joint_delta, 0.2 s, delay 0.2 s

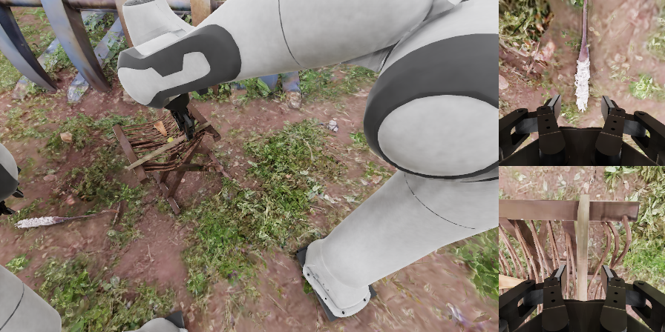R joints 9 2 22 -115 1 119 61, 485 6 335, 0 3 -100, -97 -24 0, 42. L joints -8 27 38 -116 -13 145 97, 552 603 180, 5 20 -98, -96 28 0, 50. Camera -1 -1 802, 51 -22 -83, -40 -92 0

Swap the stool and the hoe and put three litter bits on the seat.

R495468493550513420485501 L500500500500500500500501
